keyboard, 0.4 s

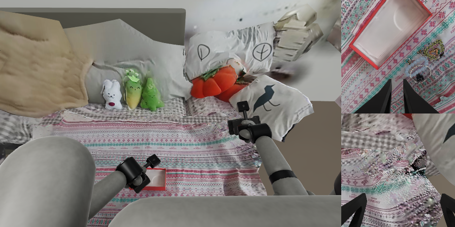R 335 621 528, 13 66 74, 98 -22 2, 89. L -132 713 287, 2 98 20, 67 14 -72, 14. Base. Camera 901, 0 72 69, 100 0 0

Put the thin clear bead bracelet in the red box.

L> d4 f5 s12 k2 e2 j1 x1
